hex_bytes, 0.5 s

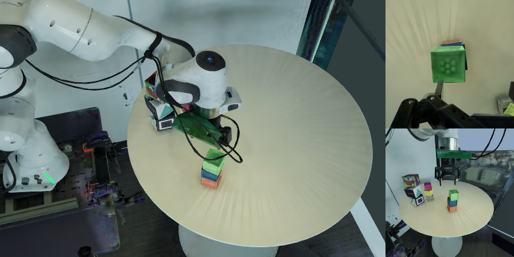R 41 1011 668, 0 100 -2, -87 1 49, 88. Camera 1216, 0 81 58, 100 0 0

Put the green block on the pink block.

86C72B85C80C7F67E800D
